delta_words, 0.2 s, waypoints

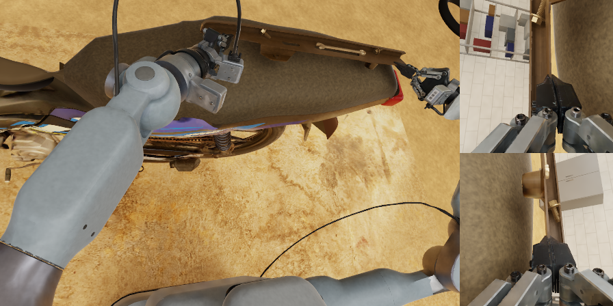R 630 456 499, -67 31 67, -6 -93 36, 1. L 171 477 469, 54 27 80, 6 93 -36, 2. Camera 1407, 31 88 36, 94 -33 0

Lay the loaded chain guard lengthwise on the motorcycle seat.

R right 4 down 1 away 6 cw 1 close 1 L left 1 up 1 away 6 tipaway 0 close 2
